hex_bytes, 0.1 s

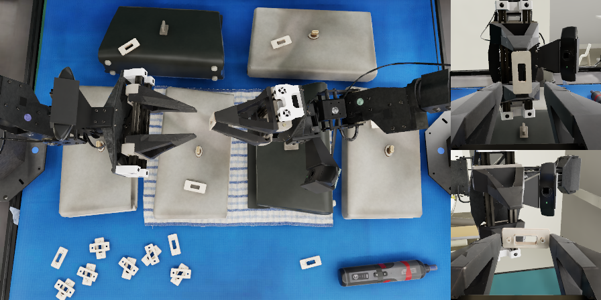R -10 537 155, -97 -19 -17, 19 -98 0, 38. L -58 536 155, 98 -19 -3, -3 1 -100, 33. Camera 778, -1 98 21, 100 1 0

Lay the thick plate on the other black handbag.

8008008008008008008C88157EE85980580F7FF76A
